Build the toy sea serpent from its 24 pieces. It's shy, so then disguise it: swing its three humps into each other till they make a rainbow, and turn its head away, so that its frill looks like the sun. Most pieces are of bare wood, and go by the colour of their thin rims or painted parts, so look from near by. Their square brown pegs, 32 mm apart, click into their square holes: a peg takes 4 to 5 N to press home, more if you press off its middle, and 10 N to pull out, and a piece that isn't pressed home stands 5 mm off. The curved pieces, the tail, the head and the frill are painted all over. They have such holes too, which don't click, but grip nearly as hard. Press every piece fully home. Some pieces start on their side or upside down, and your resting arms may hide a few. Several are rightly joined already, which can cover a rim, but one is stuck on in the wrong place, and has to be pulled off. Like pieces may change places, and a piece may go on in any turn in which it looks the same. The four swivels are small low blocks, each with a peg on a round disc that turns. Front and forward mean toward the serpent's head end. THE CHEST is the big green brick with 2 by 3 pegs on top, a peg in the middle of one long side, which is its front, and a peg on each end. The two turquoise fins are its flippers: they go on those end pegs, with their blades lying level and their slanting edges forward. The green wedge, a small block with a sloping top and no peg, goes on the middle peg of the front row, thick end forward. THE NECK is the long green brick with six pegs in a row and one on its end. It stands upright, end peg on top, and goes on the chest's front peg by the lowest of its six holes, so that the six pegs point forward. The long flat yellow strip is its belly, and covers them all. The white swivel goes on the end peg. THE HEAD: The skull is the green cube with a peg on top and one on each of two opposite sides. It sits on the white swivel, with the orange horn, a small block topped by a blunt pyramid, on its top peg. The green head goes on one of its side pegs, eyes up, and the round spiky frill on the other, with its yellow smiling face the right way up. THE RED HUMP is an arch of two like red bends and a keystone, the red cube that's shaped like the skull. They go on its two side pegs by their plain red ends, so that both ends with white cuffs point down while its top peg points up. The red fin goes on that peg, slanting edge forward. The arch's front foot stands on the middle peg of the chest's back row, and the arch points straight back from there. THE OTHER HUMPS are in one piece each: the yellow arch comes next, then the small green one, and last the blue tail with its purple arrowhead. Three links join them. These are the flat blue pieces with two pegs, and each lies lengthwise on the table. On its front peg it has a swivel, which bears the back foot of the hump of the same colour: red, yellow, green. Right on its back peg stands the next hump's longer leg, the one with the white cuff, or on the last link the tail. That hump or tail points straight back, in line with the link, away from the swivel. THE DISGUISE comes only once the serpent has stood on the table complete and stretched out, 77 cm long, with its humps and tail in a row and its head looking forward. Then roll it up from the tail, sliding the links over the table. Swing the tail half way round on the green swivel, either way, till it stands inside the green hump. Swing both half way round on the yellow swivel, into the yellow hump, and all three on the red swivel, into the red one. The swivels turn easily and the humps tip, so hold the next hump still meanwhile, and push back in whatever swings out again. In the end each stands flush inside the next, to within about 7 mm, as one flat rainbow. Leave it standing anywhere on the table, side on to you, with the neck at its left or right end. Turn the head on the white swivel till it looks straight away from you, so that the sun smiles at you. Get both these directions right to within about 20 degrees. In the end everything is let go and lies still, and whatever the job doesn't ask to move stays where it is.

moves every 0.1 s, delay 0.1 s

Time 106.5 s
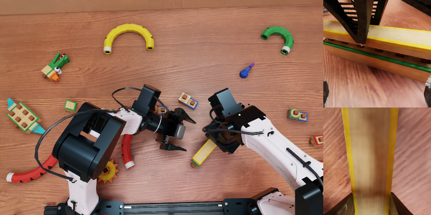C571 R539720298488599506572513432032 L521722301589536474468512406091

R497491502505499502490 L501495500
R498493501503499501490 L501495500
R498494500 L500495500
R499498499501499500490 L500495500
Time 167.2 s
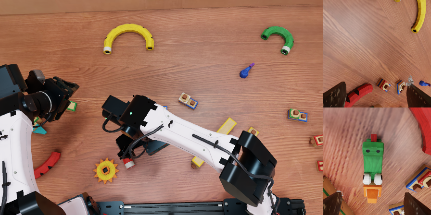C571 R492706297512599508450499586060 L433688325534579552553439559058

R501497499 L476517512480481509500
R501497499 L476516512481481509500
R501497499 L476516511481481510500
R501497499 L476516510481481510500
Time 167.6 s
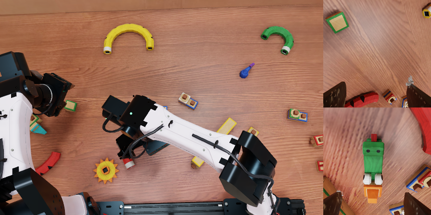C571 R492706297512599508450499587060 L428694328522590538544456578058

R501497499 L476517511480482510500
R501497499 L475517510480482510500
R500497500 L475517511481482510500
R500497500 L476517510481482511500
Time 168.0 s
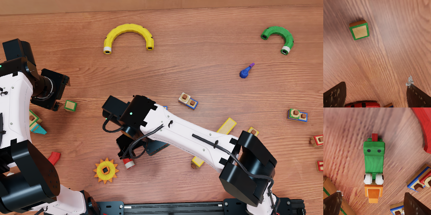C571 R492706297512599508451499587060 L422700329513597521531476592058

R499497500 L477517510481482511500
R500497500 L483524505485487510500
R499497500 L488527501490492508500
R500497500 L493527496492496506500
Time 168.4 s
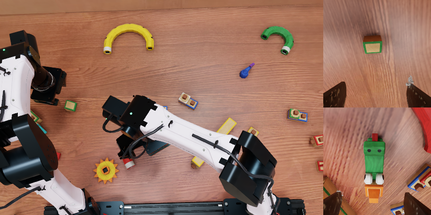C571 R492706297512599508451499587060 L418706331506600505517494598058

R499497500 L496527494492498505500
R499497500 L498527492492499504500
R499497500 L498524493492499504500
R499497500 L498520494493500504500
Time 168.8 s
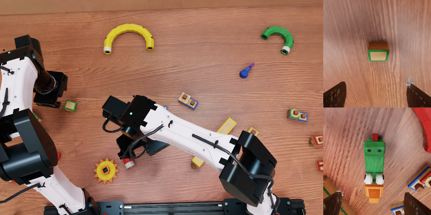C571 R492706297512599508451499587060 L417712329505600501514498599058

R499497500 L497513499495500504500
R499497500 L497509501497500504500
R499497500 L496505504498501504500
R499497500 L496503505499501505500
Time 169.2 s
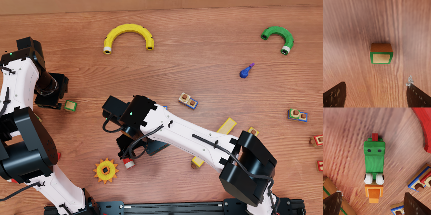C571 R492706297512599508451499587060 L417713329505600500513499599058

R499497500 L496502506499501505500
R499497501 L496502505499501505500
R499498500 L496502505499501505500
R499498501 L496502505499501505500
L496502505499501505500
L496502505499501505500
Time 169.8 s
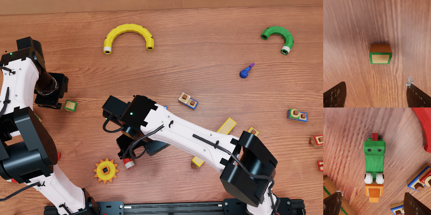C571 R492706297512599508451499587060 L417713330504600500514499599058

L496502505499500504500
L496501504
L497501503
L498500502
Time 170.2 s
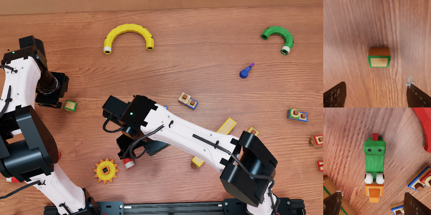C571 R492706297512599508451499587060 L416713330501600500514500599058

L499500502
L499501502
L499501502
L500500502
L500500502
L500500502
L499500502
L499500502
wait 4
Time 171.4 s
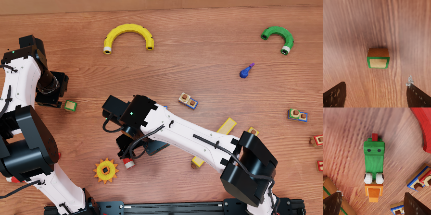C571 R492705297512599508451499587060 L416713331501600500514500599058

hold
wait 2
L501513497499500499500
L502525495497500499500
L503533492496500499500
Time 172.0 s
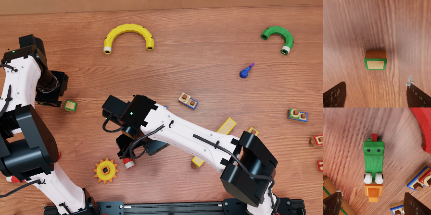C571 R492705297511599508451499587060 L415715333500600502514498599058

L504537486495500498500
L504526487496500498500
L503522488496500498500
L503520490497500499500
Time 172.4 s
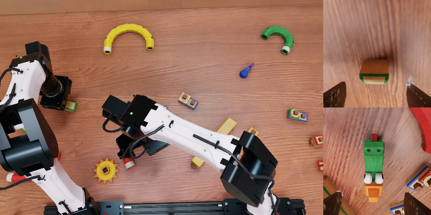C571 R492705297511599508451499587060 L415722332500600500514500599058

L503522490497500499500
L503521488496500498500
L503519489496500498500
L503517490497500499500
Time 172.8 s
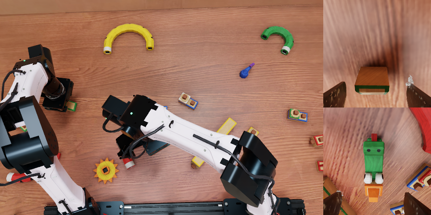C571 R492705297511599508451499587060 L415727332500600500514500599058

L503514490
L503512490
L502508492498500499500
L502505494
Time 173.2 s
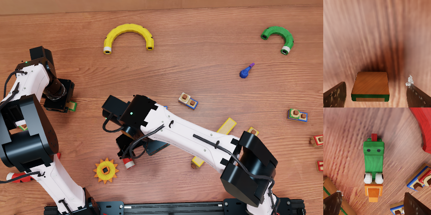C571 R492705297511599508451499587060 L415729332500600501514499599058

L502505493
L502505493
L502505493
L502504493
L502504493
L502504493
L502504493
L502504493
L502504493
L501503495
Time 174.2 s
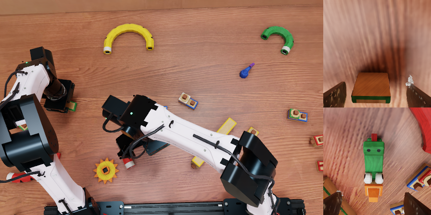C571 R492705297511599508451499587060 L416729331500600500514500599058

L500502497
L500501498
L501501498
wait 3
L500501499501500500460
